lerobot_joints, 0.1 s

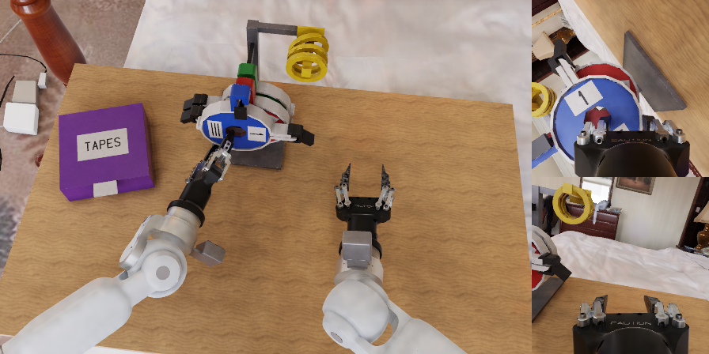R joints -27 50 -34 107 54 -14 58, 620 -140 207, 97 -1 -25, 4 -98 18, 59. L joints 38 -51 18 -98 82 24 20, 651 134 182, 97 -17 -15, -3 55 -83, 48. Camera 151 -32 1072, 44 7 -90, 17 -99 0
{"right_j1.pos": -26.6, "right_j2.pos": 49.6, "right_j3.pos": -33.9, "right_j4.pos": 107.4, "right_j5.pos": 53.5, "right_j6.pos": -13.8, "right_j7.pos": 57.7, "right_grip.pos": 58, "left_j1.pos": 37.9, "left_j2.pos": -50.7, "left_j3.pos": 18.4, "left_j4.pos": -97.8, "left_j5.pos": 82.0, "left_j6.pos": 24.3, "left_j7.pos": 19.7, "left_grip.pos": 47}

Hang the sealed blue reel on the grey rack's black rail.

{"right_j1.pos": -26.6, "right_j2.pos": 49.6, "right_j3.pos": -33.9, "right_j4.pos": 107.4, "right_j5.pos": 53.5, "right_j6.pos": -13.8, "right_j7.pos": 57.7, "right_grip.pos": 59, "left_j1.pos": 38.9, "left_j2.pos": -52.1, "left_j3.pos": 17.5, "left_j4.pos": -97.0, "left_j5.pos": 83.5, "left_j6.pos": 23.7, "left_j7.pos": 19.3, "left_grip.pos": 5}
